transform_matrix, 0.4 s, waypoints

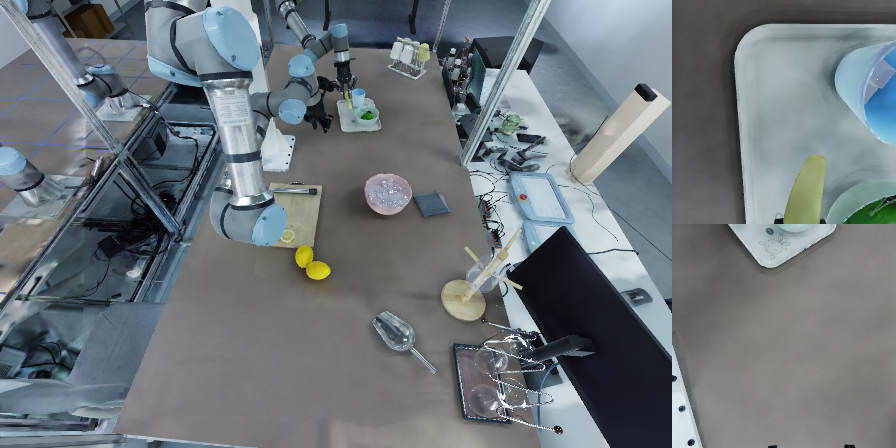R 295 -155 277, 13 32 -94, 92 -39 -1, 44. L 383 355 118, 16 -28 -95, 98 17 12, 23. Camera 418 -1145 1008, -3 58 -81, 100 7 1
right matrix: 0.369 0.920 0.129 0.295 0.865 -0.391 0.315 -0.155 0.340 -0.005 -0.940 0.277; gripper: 0.044
left matrix: -0.126 0.978 0.164 0.383 0.945 0.169 -0.279 0.355 -0.300 0.120 -0.946 0.118; gripper: 0.023

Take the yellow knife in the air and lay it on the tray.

right matrix: 0.368 0.921 0.128 0.295 0.866 -0.389 0.313 -0.155 0.339 -0.004 -0.941 0.277
left matrix: -0.129 0.978 0.166 0.381 0.945 0.172 -0.280 0.358 -0.302 0.121 -0.946 0.078; gripper: 0.000
